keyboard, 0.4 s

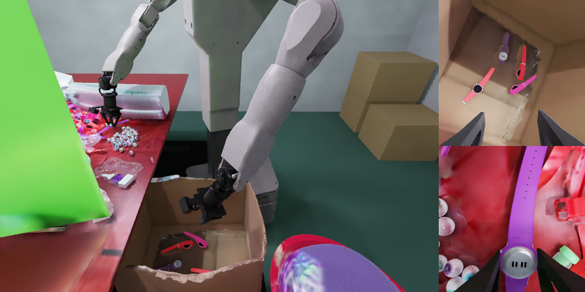R -551 601 1078, -10 98 -18, -84 1 54, 33. L -65 640 527, -46 88 10, -40 -31 86, 49. Base. Camera 633, 0 56 83, 100 0 0

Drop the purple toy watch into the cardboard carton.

R> d1 r14 w1 x33 L> a6 r48 w10 i8 q2 j3 z2
